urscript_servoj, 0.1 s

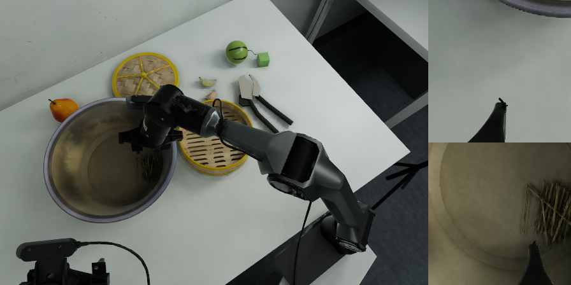R joints 30 130 -122 13 70 51, 427 14 128, 14 33 -93, -34 -87 -36, 37. L joints -12 66 -54 0 61 16, 251 243 187, 35 -7 -94, -46 -88 -10, 77. Camera 144 1 783, 29 -20 -94, -54 -84 1
servoj([0.5181, 2.2635, -2.1300, 0.2218, 1.2144, 0.8873]) # right
rq_move(159) # right
servoj([-0.2083, 1.1442, -0.9418, 0.0016, 1.0632, 0.2712]) # left
rq_move(57) # left

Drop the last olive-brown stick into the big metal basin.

servoj([0.4381, 2.0346, -1.9132, 0.1891, 1.1940, 0.7743]) # right
rq_move(123) # right
rq_move(55) # left
